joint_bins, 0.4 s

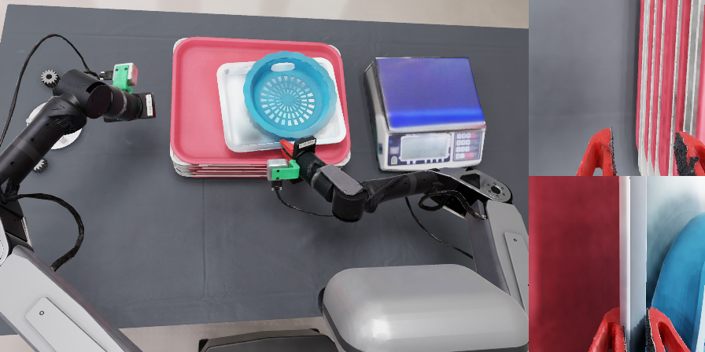R joints 19 161 -60 -77 -77 1, 491 28 174, 73 40 -56, 59 4 81, 8. L joints -37 131 -99 -1 62 -32, 571 349 182, 29 -27 -92, -3 -96 27, 25. Camera 183 206 1010, 27 -14 -95, -7 -99 13

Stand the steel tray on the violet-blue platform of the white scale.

129 116 133 129 135 127 0 128 128 128 128 128 128 64
